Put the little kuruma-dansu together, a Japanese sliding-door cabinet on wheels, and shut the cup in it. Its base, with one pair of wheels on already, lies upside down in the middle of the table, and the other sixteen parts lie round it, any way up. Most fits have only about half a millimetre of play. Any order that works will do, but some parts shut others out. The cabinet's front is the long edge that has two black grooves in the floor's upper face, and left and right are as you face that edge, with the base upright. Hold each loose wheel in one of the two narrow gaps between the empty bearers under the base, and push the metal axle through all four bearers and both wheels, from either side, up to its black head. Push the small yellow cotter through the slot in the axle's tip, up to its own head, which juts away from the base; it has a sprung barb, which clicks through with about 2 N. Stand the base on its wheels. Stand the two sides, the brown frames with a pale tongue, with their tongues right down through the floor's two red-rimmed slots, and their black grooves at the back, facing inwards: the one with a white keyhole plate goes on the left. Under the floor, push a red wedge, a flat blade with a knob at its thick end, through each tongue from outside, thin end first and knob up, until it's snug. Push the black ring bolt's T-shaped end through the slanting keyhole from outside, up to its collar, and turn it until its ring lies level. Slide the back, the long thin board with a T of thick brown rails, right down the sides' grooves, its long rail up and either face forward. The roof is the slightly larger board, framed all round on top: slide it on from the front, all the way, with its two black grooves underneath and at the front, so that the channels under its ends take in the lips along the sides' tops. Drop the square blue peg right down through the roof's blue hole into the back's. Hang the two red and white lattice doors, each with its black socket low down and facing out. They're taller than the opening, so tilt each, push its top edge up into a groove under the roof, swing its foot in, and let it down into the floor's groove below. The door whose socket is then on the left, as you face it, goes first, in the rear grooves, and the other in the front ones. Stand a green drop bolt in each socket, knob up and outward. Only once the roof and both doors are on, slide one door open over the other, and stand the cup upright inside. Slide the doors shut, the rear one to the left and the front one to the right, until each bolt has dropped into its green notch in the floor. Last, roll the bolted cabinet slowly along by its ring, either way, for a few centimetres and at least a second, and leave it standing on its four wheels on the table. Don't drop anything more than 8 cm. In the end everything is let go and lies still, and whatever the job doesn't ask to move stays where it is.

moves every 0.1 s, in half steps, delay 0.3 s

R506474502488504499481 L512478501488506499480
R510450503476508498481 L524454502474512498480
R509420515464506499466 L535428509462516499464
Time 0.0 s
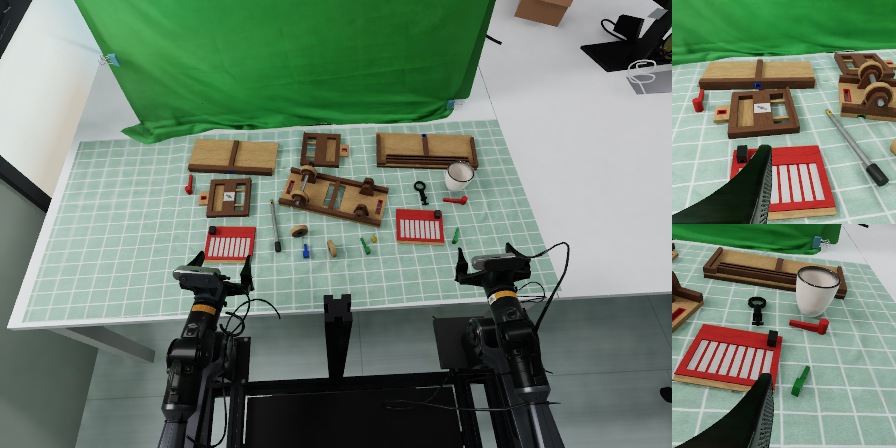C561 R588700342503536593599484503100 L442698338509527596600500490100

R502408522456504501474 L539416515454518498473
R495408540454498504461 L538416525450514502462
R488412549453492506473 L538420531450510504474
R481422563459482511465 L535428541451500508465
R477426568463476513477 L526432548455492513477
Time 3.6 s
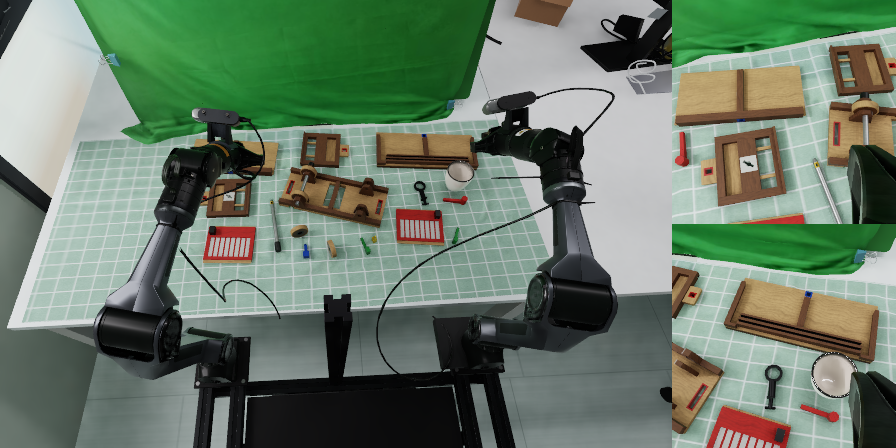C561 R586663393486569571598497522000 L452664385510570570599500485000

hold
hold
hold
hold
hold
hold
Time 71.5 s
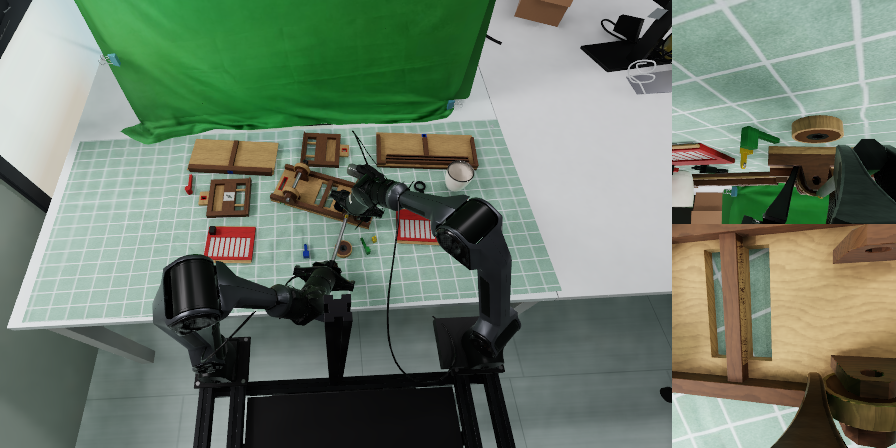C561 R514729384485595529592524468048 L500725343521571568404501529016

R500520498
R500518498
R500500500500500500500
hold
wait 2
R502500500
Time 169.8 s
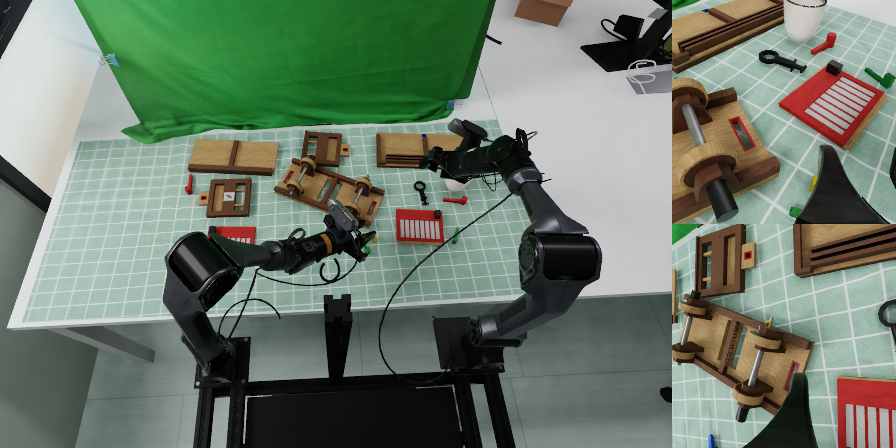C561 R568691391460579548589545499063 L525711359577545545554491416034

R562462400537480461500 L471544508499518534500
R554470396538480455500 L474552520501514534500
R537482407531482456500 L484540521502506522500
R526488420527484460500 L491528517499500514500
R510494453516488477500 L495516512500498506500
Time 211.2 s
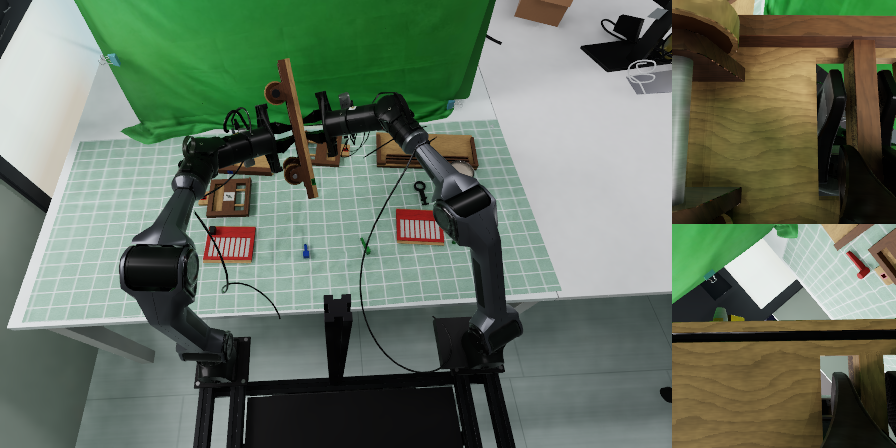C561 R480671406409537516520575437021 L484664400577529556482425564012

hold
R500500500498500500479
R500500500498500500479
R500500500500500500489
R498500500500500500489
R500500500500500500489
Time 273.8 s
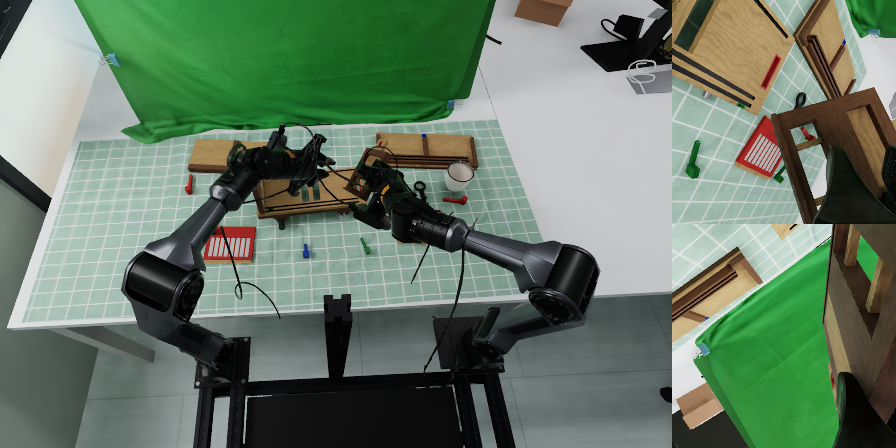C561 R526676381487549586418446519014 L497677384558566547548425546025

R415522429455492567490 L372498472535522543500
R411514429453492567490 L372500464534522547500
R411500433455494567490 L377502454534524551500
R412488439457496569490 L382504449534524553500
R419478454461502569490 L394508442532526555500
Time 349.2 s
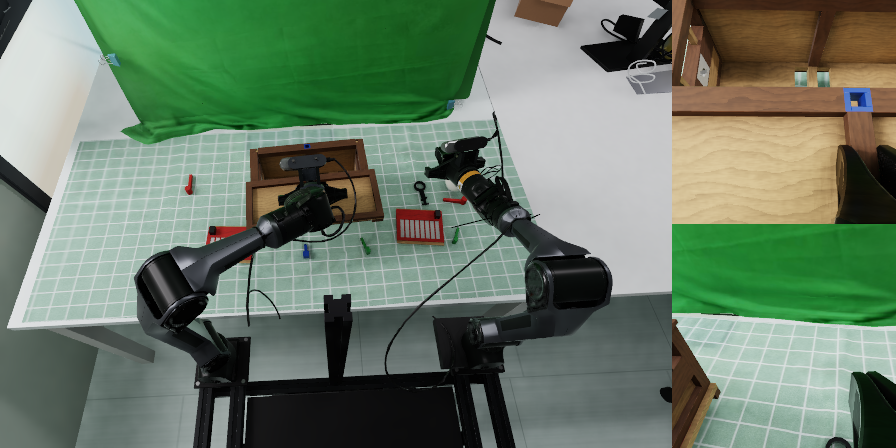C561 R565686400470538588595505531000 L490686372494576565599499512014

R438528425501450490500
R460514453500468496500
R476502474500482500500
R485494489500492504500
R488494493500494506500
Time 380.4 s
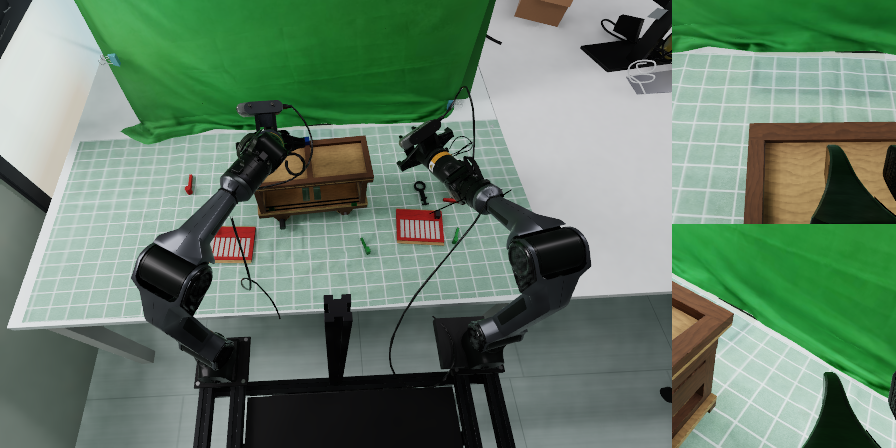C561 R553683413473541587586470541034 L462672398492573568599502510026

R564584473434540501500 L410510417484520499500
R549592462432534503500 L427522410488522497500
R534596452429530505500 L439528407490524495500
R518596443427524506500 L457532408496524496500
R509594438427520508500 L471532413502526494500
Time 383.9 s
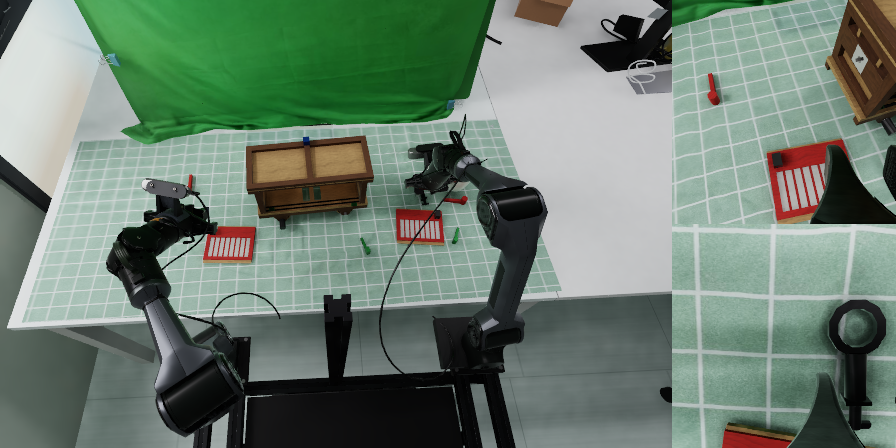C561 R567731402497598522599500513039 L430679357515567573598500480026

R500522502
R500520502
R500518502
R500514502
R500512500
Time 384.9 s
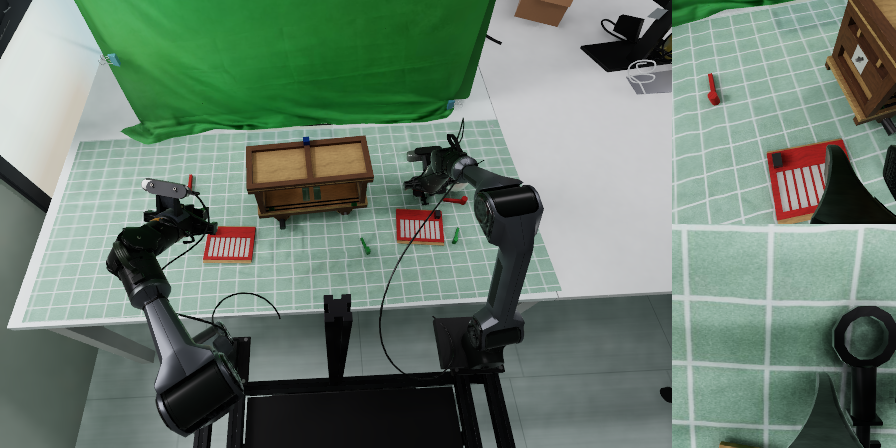C561 R567734402497598522599500513039 L430679357515567573598500480026

hold
hold
hold
R500500500500500500461
R500500500500500500461
R500500500500500500477
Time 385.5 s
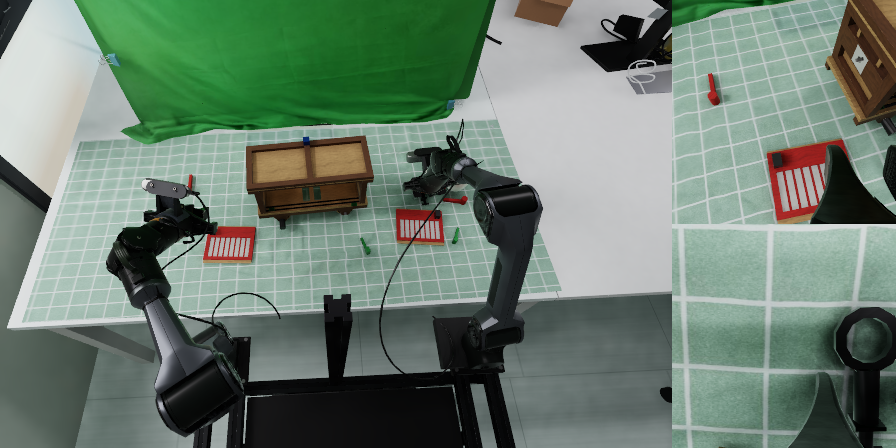C561 R567735402497597522599500513039 L430679357515567573598500480026

R500500500500500500487
R500500500500500500487
R500500500500500500487
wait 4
R500472500
R500444500
R486406499506494502490
R470376502512488505490
R448364498519478510490
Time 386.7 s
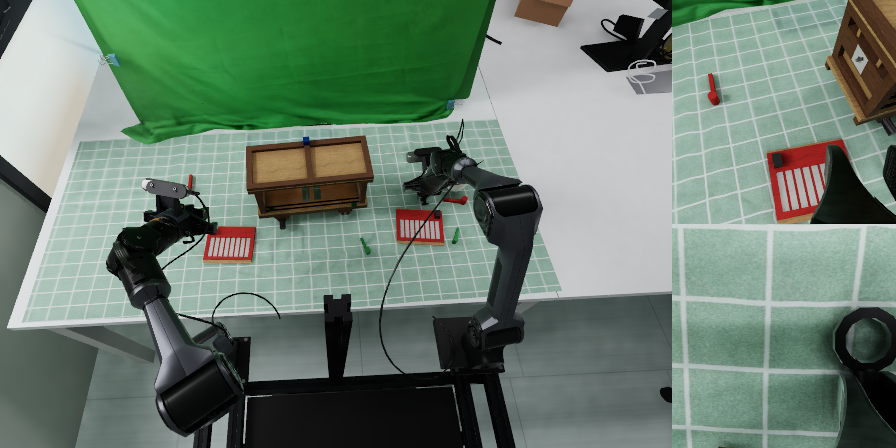C561 R567734402497598522599500513013 L430679357515567573598500480026

R432364495525472512490
R423368484527468514490
R421370480527468514490
R422374472527466514490
R420376466527464512490
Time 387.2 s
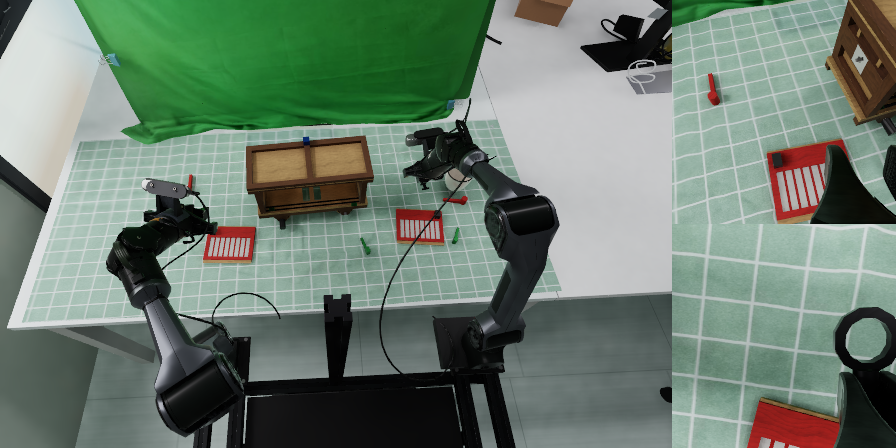C561 R561713402491594532597501523013 L430679357515567573598500480026

R413380461527460512490
R407386459527458514490
R397394458525454514490 L529486520499506482500
R389400459525450514490 L557470539499510464500
R381412459525446512490 L588454555496514444500
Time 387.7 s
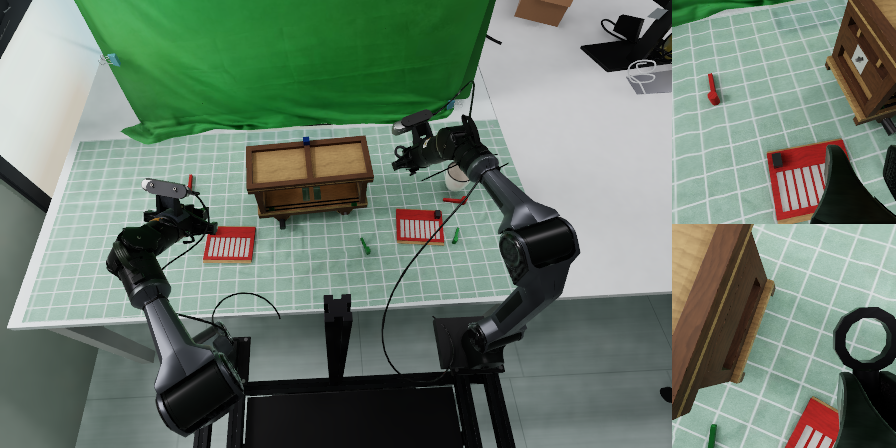C561 R546690398475586545589502546013 L430679357515567573598500480026

R375420456523444512490 L606448562493516433500
R373432456521442512490 L618446559487518429500
R371442458521442512490 L622446556483520431500
R385462461515450509490 L627444548479522432500
R400474466512458507490 L629446542477524434500
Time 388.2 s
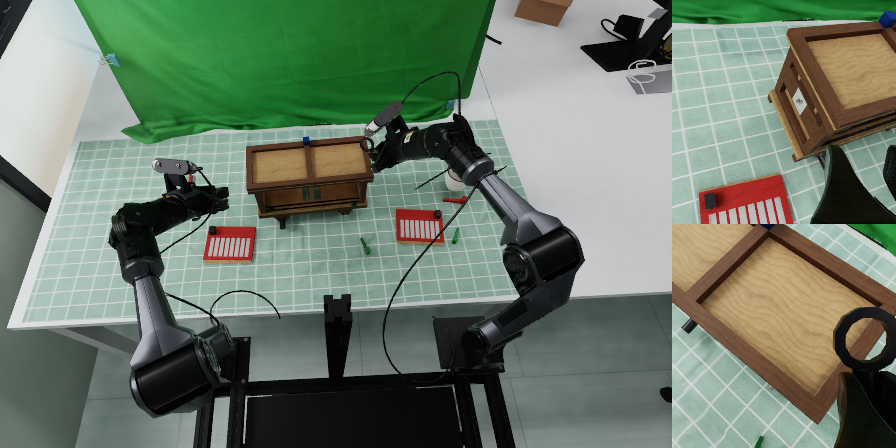C561 R523674391452575545567498574013 L444672367540560569592471472026

R438480477506474506490 L630450534473524438505
R467484483504486504490 L632454530470524442505
R485486489502494504490 L617466523473520454500
R489486491 L601476520479516464500
R490486493 L559488511488510479500
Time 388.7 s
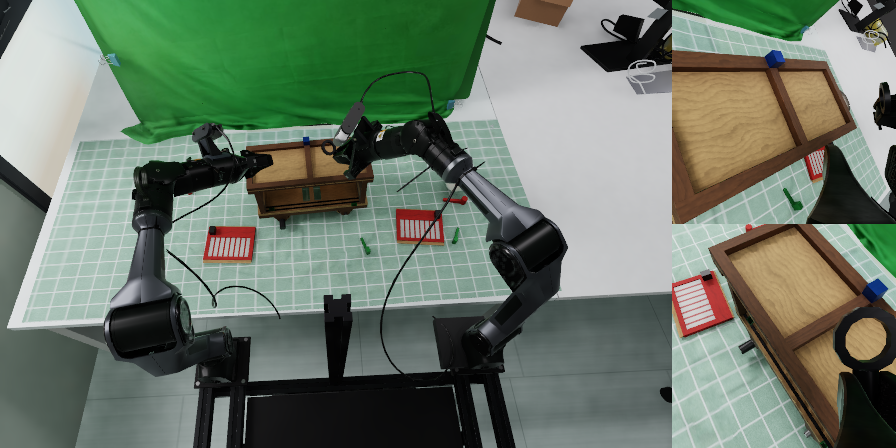C561 R504669385438569536544493590013 L470662378573543552564429469030

R490486493 L528494506495504490500
R492488493 L506496504
R494490496 L500496504
R498494496 L498498504
R500496498 L498498504
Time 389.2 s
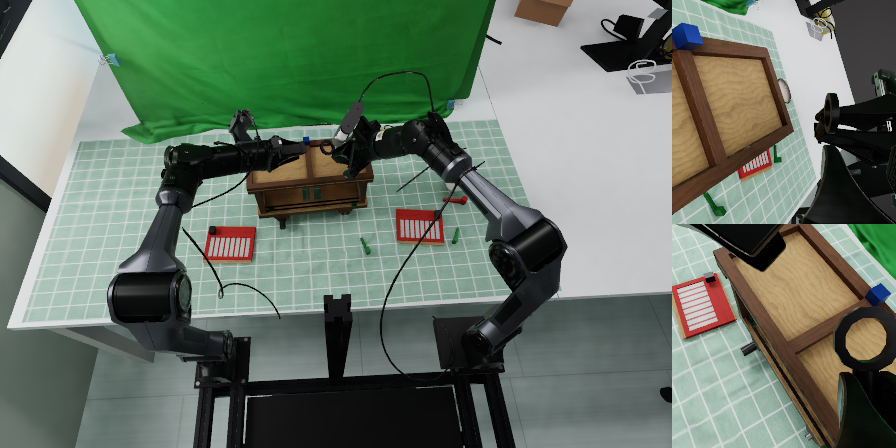C561 R504669385437569536543493590013 L485659380585534540546415474031

L498498504
hold
hold
hold
L512506507
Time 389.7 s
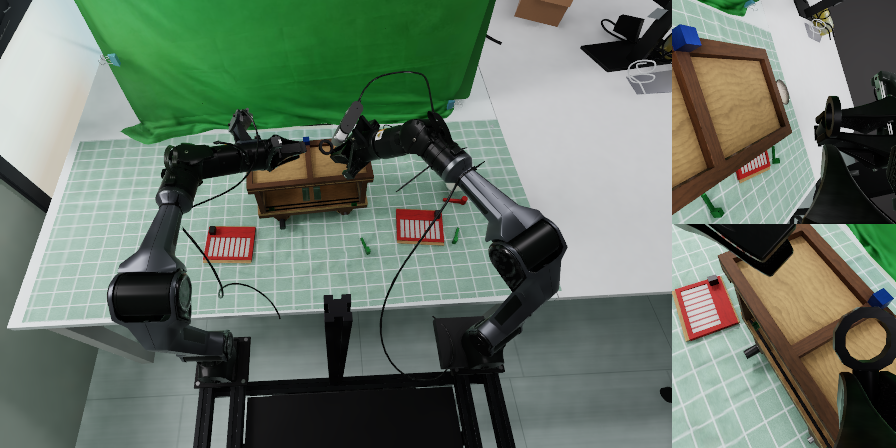C561 R503668385436568535542493590014 L486658381585533540545415474031

L525510514
L535514519
L538514521
L537514519504498500500
L533512517
L525510512
L521510510
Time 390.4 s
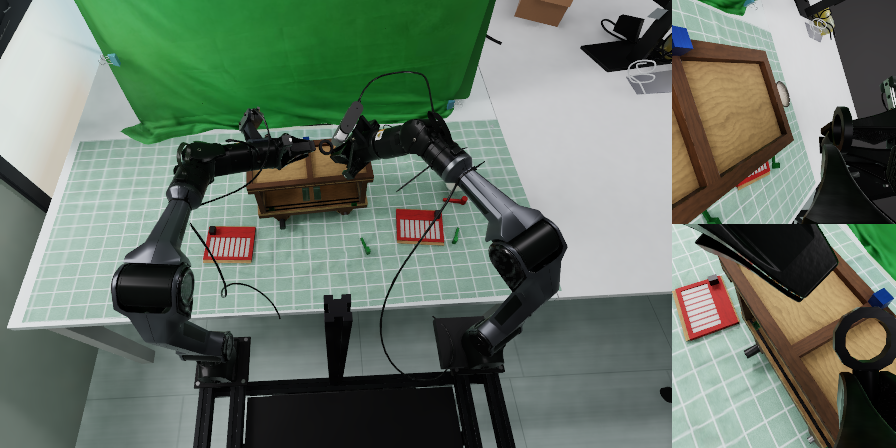C561 R503668385436568535542493590014 L492661384585533540545415474031

L517508509
L517506507
L514502505
L512502505
L512502505
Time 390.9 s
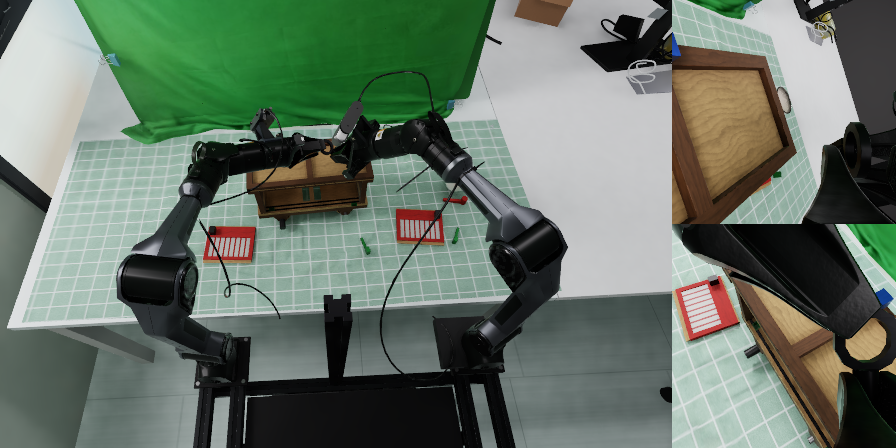C561 R503668385436568535542493590014 L496663386585533541545415474031

L512502503
L510502503
L506502500
hold
hold
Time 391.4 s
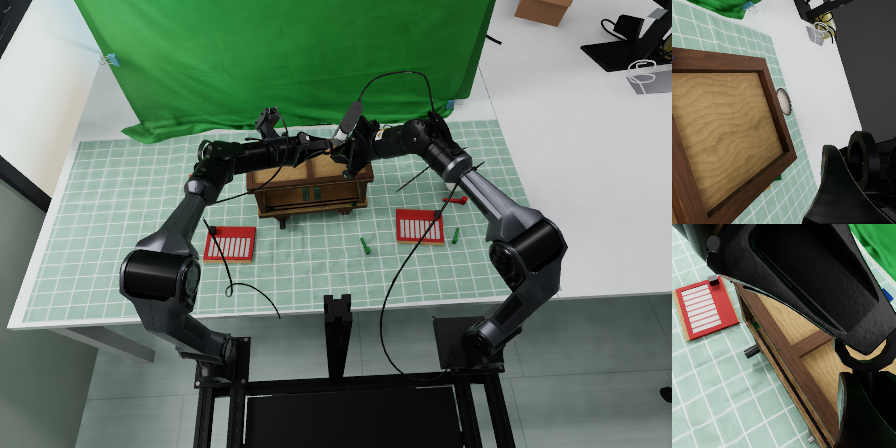C561 R503668385436568535542493590014 L498664387585533542545415474031

hold
hold
L502500498502502502469
L502500498500500502469
L500500500500500502483
L500500500500500500494
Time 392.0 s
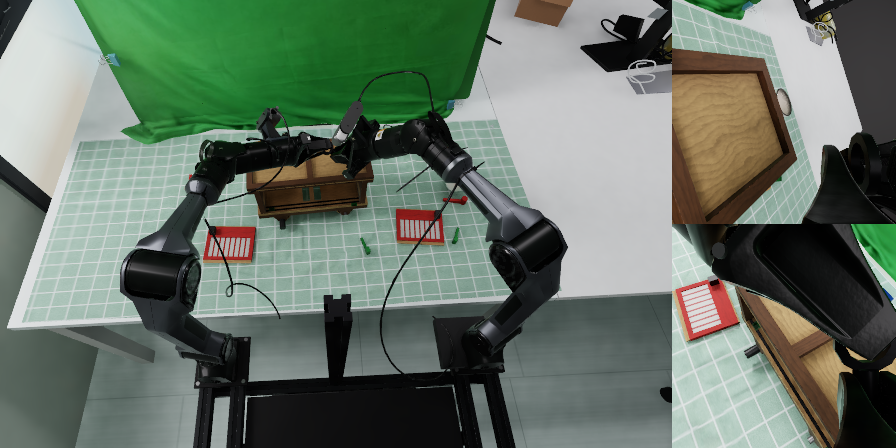C561 R503668385436568535542493590014 L498664387585532542546415473024

L500500500500500500494
L500502500500500500494
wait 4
R500500500500500500514
R500500500500500500512
R500500500500500500508
hold
hold
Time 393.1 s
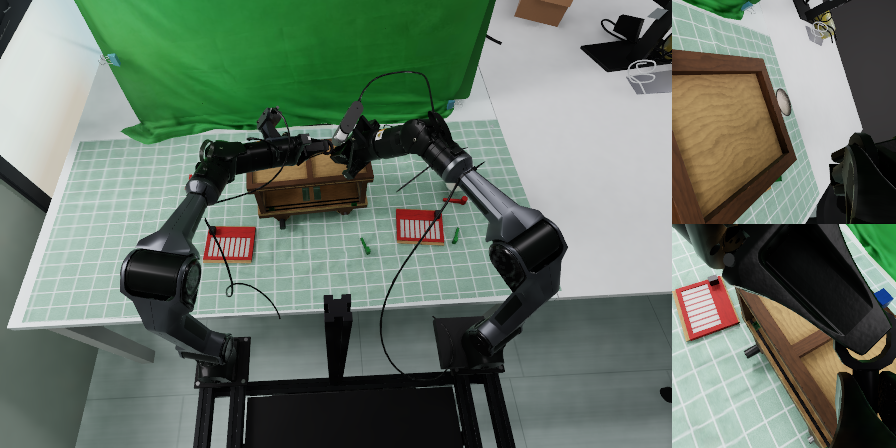C561 R503668385436568535542493590020 L498663388585532542546415473006

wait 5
R513486493
R525474486
R534464479
R542462479
R544462481
R544464481
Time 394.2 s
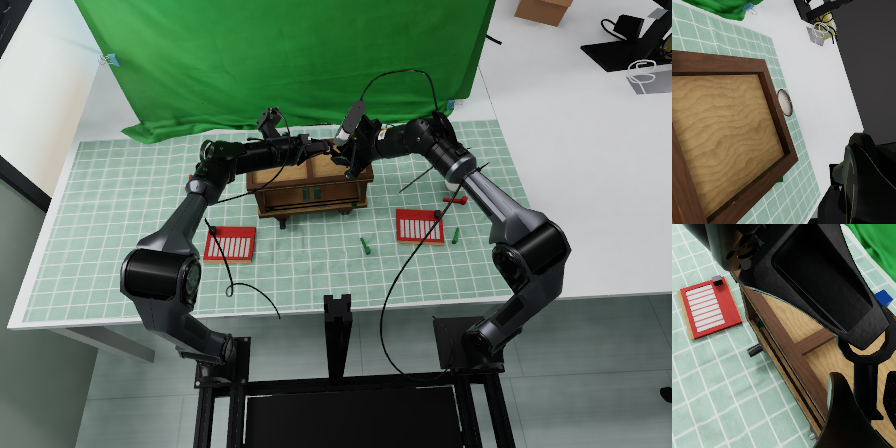C561 R505665383435568535541493591025 L498664388585533542546415473006

R531476488
R516490495
R508500501
R506502502
R506502504
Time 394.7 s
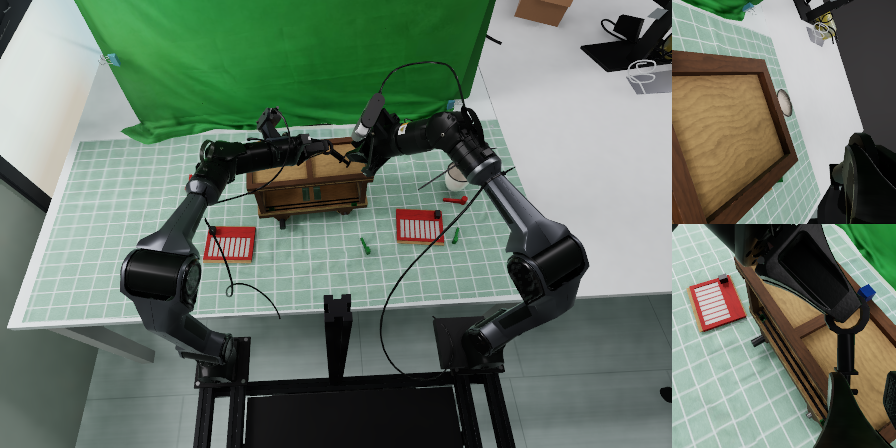C561 R512657379435568535541493591025 L498664388585533542546415473006

R504502504
R504502502
hold
hold
hold
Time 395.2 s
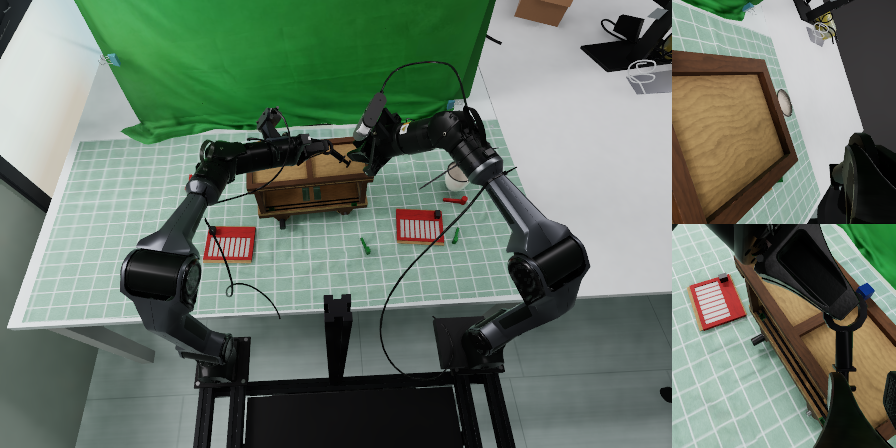C561 R512657379436568535542493591025 L498664388585533542546415473006

hold
R517522483486504501500 L469502514492492499494
R537542467474508504500 L438508529486484497494
R548578448455514509491 L405512541477476492494
R551600436445520510491 L389516540473474492494
R545614431439524513490 L383516533469474492494
R543616431435528515494 L382516527469474490494
R534608446434532517494 L380520519467472489494
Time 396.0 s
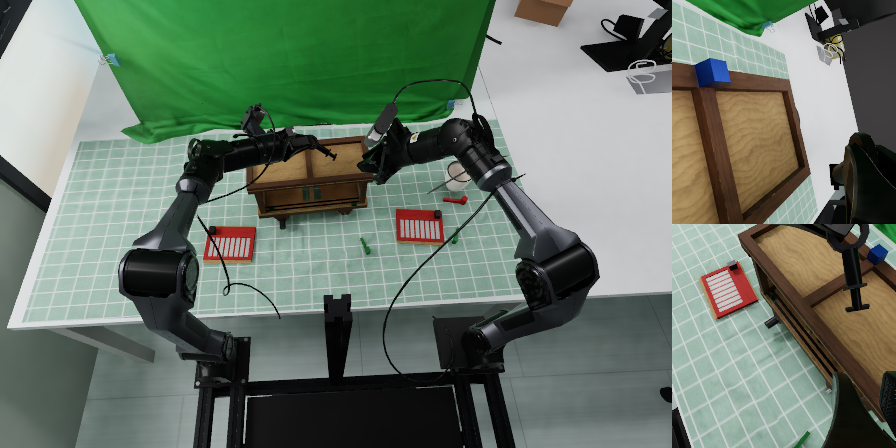C561 R519665374436571528547508588018 L488665393581534549546412486006

R529602462436536519500 L379522513467472487494
R518592495438538521493 L379526507465472485494
R514590525440540521500 L380530501465472485494
R509590563442544522500 L386532495465472483494
R509590587446544522500 L392534490465474483494
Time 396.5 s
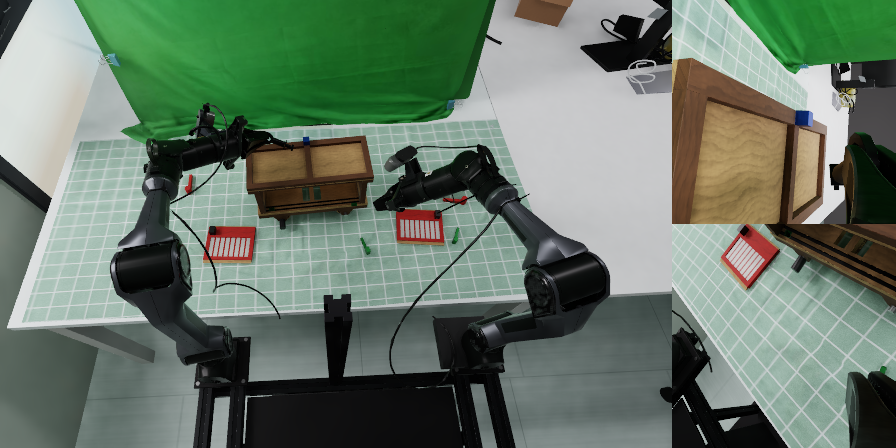C561 R527687362431572510560548564002 L461670400571539559537409516006

R509586595454542521500 L411534485467478485494
R510578599463538517500 L427532482471482486494
R509578591469534516500 L441530481475486488494
R507582585471534514500 L449530482477488488494
R495580568475528512500 L457536483475490488494
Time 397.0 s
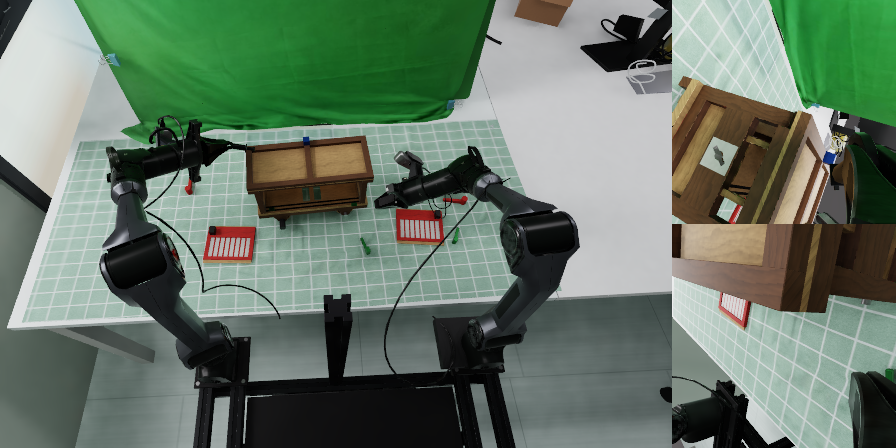C561 R529705376423564506563574521000 L438677400562546564520412543006

R484576553479524508500 L461540483475490486494
R484550531488514505500 L469558480469490484494
R489526513494508502500 L478576478463492481494
R492510503 L496598474456494479494
R494506500 L512610469452496476494
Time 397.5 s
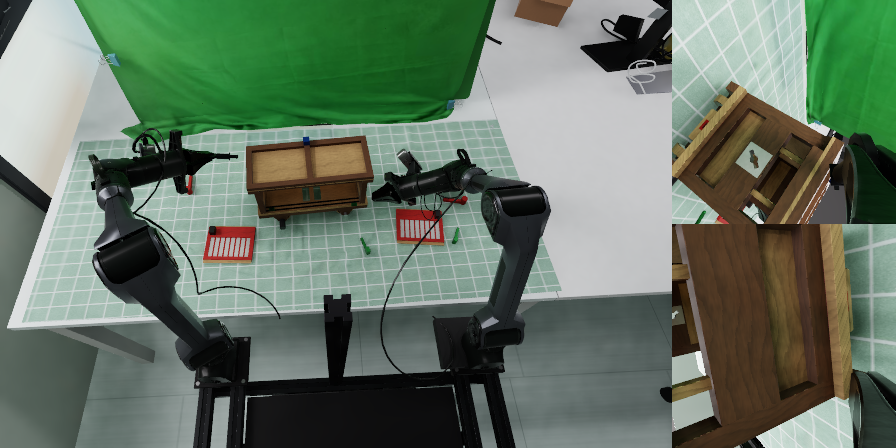C561 R529720391420558511558581494000 L427684398560550563506419559006

R496506500 L534592471460498479494
R496506498 L552568476469500484494
R496506498 L541536485483502491494
R498506498 L523516492490502497494
R498504500 L508506497
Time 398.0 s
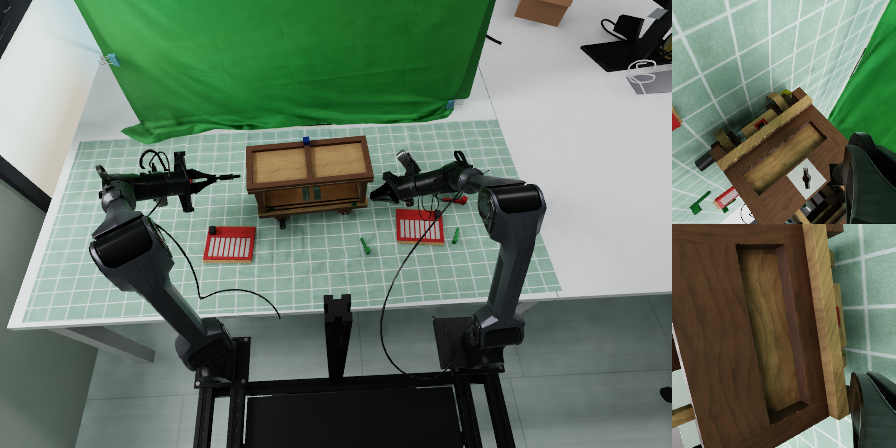C561 R529722392419558512557582492000 L427703393564557552491438578006

L502504496
L502502496
L502502496
L500502496
L500502496
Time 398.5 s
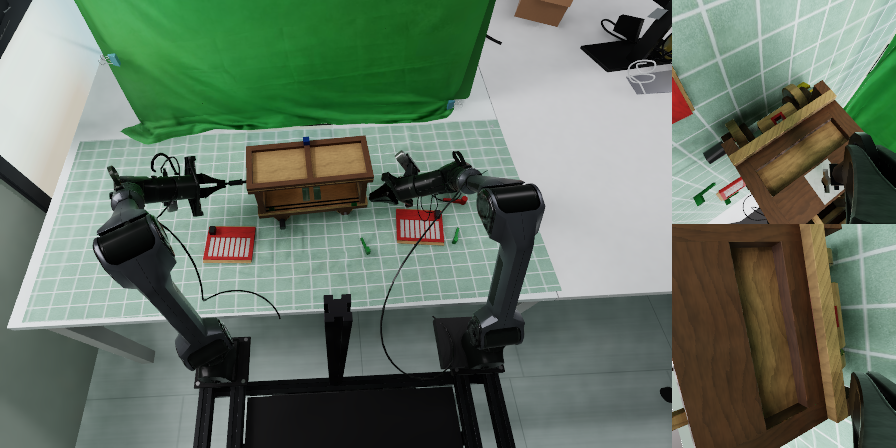C561 R528723392420558512558581492000 L431706392566558549490442581006

hold
hold
hold
hold
L504500498500494500494
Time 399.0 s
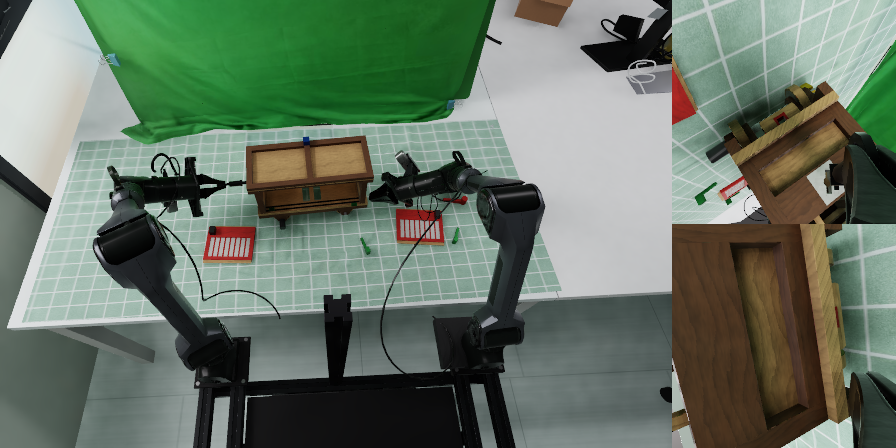C561 R528723392420558512558581492000 L431706392566558548491443582006

L508500495500488500494
L510498495502484500494
L510492499504482500494
L510490503506480500494
L510490503504480502494
L510492503504480502494
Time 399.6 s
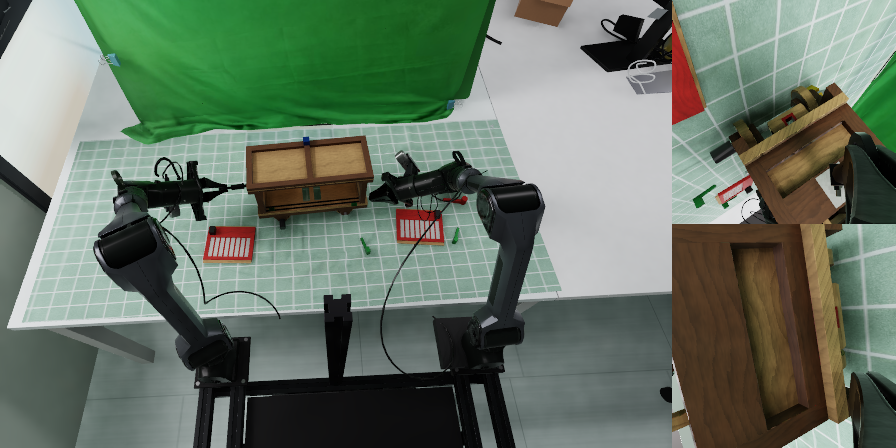C561 R528723392420558512558581492000 L433707390563559551486445582006

L508492501504480500494
L504492502504484500494
L502492504504490500494
L500490506504494500494
L500490506
